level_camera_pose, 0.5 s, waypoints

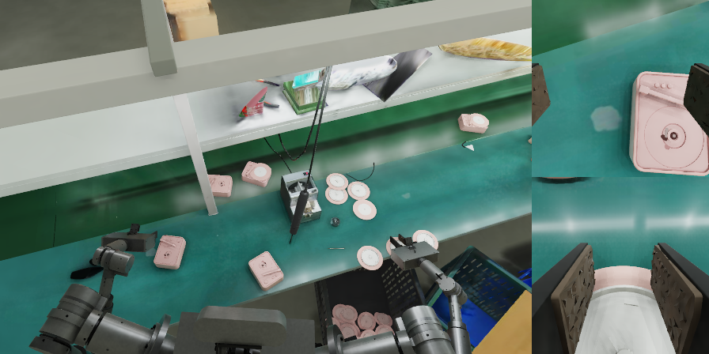R 553 1241 543, -20 56 80, 97 0 24, 31. L -461 1108 504, 4 80 59, 100 -1 -5, 78. Camera 1263, 0 82 57, 100 0 0
R638810386480556580597500524031 L385777376504580559600499495078

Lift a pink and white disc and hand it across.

R638807383480557580597500525031 L385777376504581559600499495078
